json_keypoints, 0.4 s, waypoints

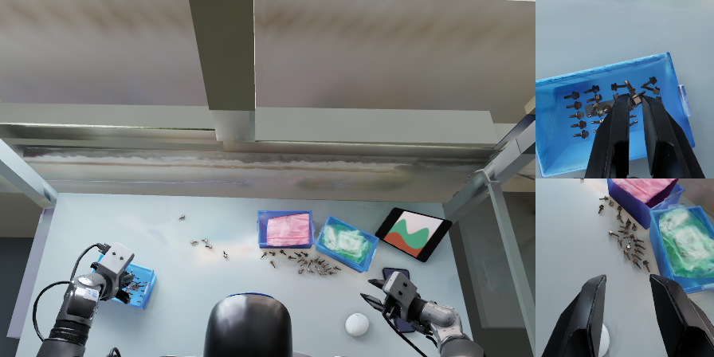R 188 -246 131, 47 69 -54, 82 -57 -2, 32. L 218 303 86, 39 -21 -90, -48 -88 0, 9. Camera 1 -7 1031, 45 -1 -89, 1 -100 2
{"right": {"points": [131.6, -329.0, 196.5, 166.8, -230.8, 131.7, 209.2, -260.3, 130.7]}, "left": {"points": [171.4, 328.1, 193.2, 210.9, 290.1, 85.6, 224.7, 315.5, 85.5]}}

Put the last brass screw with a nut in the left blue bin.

{"right": {"points": [131.3, -328.9, 196.4, 166.7, -230.8, 131.7, 209.0, -260.3, 130.7]}, "left": {"points": [171.4, 344.1, 169.8, 211.0, 313.2, 60.3, 219.8, 331.2, 60.3]}}
